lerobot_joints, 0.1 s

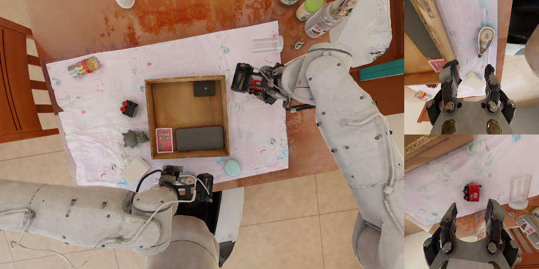R joints 0 -76 -20 -44 -19 -51 48, 544 -124 81, 1 17 -98, 100 -5 0, 65. L joints 19 -52 8 -126 32 7 -79, 215 93 88, 0 -4 -100, -99 -12 0, 56. Camera 444 44 706, -13 -2 -99, 18 -98 0
{"right_j1.pos": 0.0, "right_j2.pos": -75.9, "right_j3.pos": -19.7, "right_j4.pos": -44.0, "right_j5.pos": -19.1, "right_j6.pos": -51.4, "right_j7.pos": 47.7, "right_grip.pos": 54, "left_j1.pos": 19.2, "left_j2.pos": -52.1, "left_j3.pos": 8.2, "left_j4.pos": -125.7, "left_j5.pos": 32.1, "left_j6.pos": 7.4, "left_j7.pos": -79.3, "left_grip.pos": 47}

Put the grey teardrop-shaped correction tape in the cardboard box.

{"right_j1.pos": 0.0, "right_j2.pos": -75.9, "right_j3.pos": -19.8, "right_j4.pos": -44.0, "right_j5.pos": -19.1, "right_j6.pos": -51.4, "right_j7.pos": 47.6, "right_grip.pos": 55, "left_j1.pos": 19.6, "left_j2.pos": -57.0, "left_j3.pos": 11.0, "left_j4.pos": -124.1, "left_j5.pos": 34.2, "left_j6.pos": 7.2, "left_j7.pos": -79.1, "left_grip.pos": 47}
